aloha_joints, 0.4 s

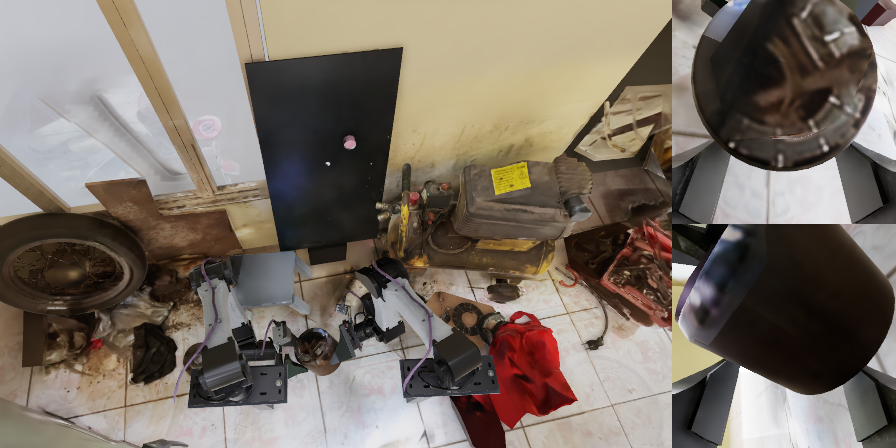R joints 26 206 84 63 -73 15, 115 13 104, -30 92 -24, 36 -13 -93, 87. L joints 17 204 84 -18 71 117, 121 113 105, 5 -97 -22, -92 -13 38, 87. Camera -112 34 1413, 46 -3 -89, -4 -100 1
[0.304, 3.567, 1.463, -0.307, 1.233, 2.045, 1.00, 0.460, 3.592, 1.472, 1.096, -1.279, 0.260, 1.00]

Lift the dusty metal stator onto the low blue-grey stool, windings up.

[0.262, 3.429, 1.307, -0.394, 1.392, 2.038, 1.00, 0.464, 3.442, 1.338, 1.247, -1.428, 0.258, 1.00]
